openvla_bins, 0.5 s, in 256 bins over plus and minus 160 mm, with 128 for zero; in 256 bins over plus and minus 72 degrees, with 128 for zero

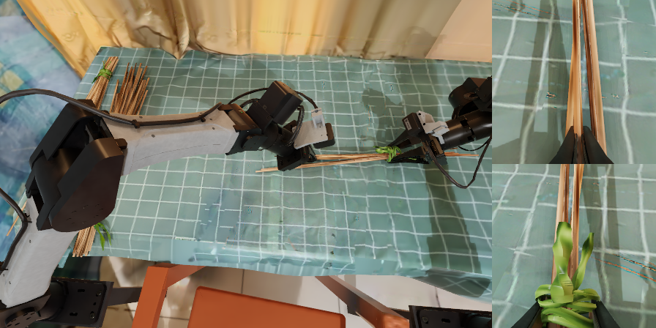R 344 -23 580, -74 35 58, -7 -89 45, 29. L 156 -17 589, 77 29 57, 2 88 -48, 4. Camera 557, -3 -44 -90

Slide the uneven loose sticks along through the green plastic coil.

128 128 128 128 128 128 47 125 129 129 128 128 128 0
